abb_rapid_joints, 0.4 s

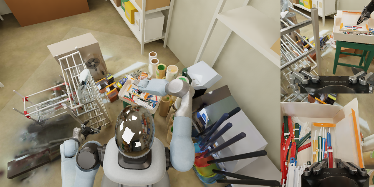R joints 43 84 -108 70 101 -30 7, 666 5 506, 46 12 -88, 81 -47 36, 19. L joints 108 -79 -72 -137 -16 34 42, 299 322 580, 79 -23 -57, -28 -96 1, 104. Camera -172 -21 1708, 56 2 -83, 5 -100 1
T_ROB_R: MoveAbsJ [42.6,84.0,-108.1,70.5,100.5,-30.5,6.8], vmax, fine, tool0;
T_ROB_R: g_MoveTo 18.5;
T_ROB_L: MoveAbsJ [108.0,-79.5,-72.5,-136.6,-15.6,33.9,42.3], vmax, fine, tool0;
T_ROB_L: g_MoveTo 103.6;

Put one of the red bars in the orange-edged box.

T_ROB_R: MoveAbsJ [52.4,67.2,-110.6,89.1,94.7,-24.3,0.9], vmax, fine, tool0;
T_ROB_R: g_MoveTo 18.0;
